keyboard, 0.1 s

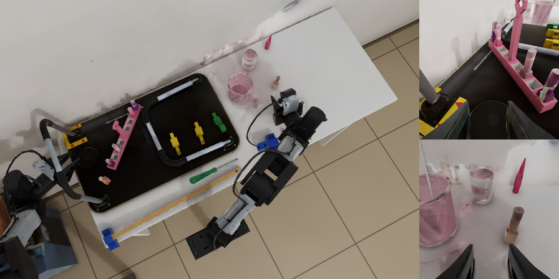R 242 1162 469, -35 31 88, 92 -6 39, 32. L -458 1150 245, 59 26 76, 79 0 -62, 36. Camera 1249, 0 97 26, 100 0 0

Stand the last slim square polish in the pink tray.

R> d4 f1 w4 x1
